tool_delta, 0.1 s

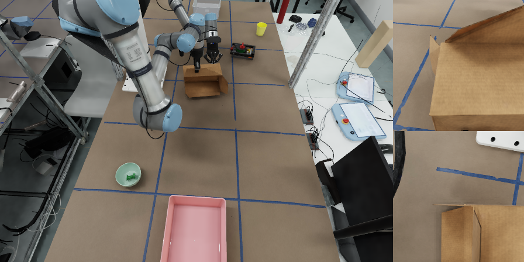R -1 824 1004, -1 100 4, -9 -4 100, 4. L 112 908 1138, 7 70 -71, -100 0 -10, 0. Camera 1010, 0 82 57, 100 0 0

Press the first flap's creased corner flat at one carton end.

R500500500500500500496 L500500499
